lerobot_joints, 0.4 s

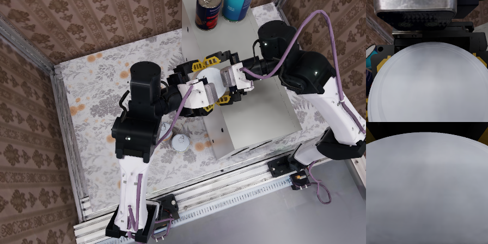R joints 31 96 123 -56 -44 -51, 289 13 445, 16 92 -37, 89 3 46, 75. L joints -30 92 125 -62 46 51, 276 26 469, 20 -92 -35, -90 -2 -44, 75. Camera 76 153 1006, 23 -8 -97, -31 -95 0
{"right_j1.pos": 31.1, "right_j2.pos": 96.4, "right_j3.pos": 122.9, "right_j4.pos": -56.3, "right_j5.pos": -43.6, "right_j6.pos": -51.4, "right_grip.pos": 81, "left_j1.pos": -30.2, "left_j2.pos": 92.2, "left_j3.pos": 125.1, "left_j4.pos": -62.0, "left_j5.pos": 46.4, "left_j6.pos": 50.8, "left_grip.pos": 81}

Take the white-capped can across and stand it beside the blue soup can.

{"right_j1.pos": 31.8, "right_j2.pos": 96.8, "right_j3.pos": 123.9, "right_j4.pos": -52.0, "right_j5.pos": -43.4, "right_j6.pos": -50.3, "right_grip.pos": 37, "left_j1.pos": -30.1, "left_j2.pos": 93.5, "left_j3.pos": 124.9, "left_j4.pos": -65.8, "left_j5.pos": 45.1, "left_j6.pos": 51.0, "left_grip.pos": 100}
